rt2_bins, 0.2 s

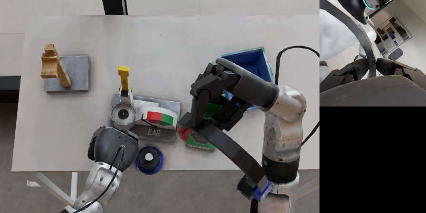R 242 -57 384, -72 69 -9, 38 50 78, 9, tips -23 79 126, -23 96 123, -56 47 56. L 287 97 44, 19 25 -95, 78 -62 -1, 42, tips 13 52 126, 11 101 132, 44 34 51. Camera 39 1 1029, 34 -1 -94, -3 -100 0

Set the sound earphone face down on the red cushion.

0 128 128 128 128 128 128 255 128 128 128 128 128 128 128 128 128 127 128 125 128 130 128 192 128 128 128 128 128 128 128 128 128
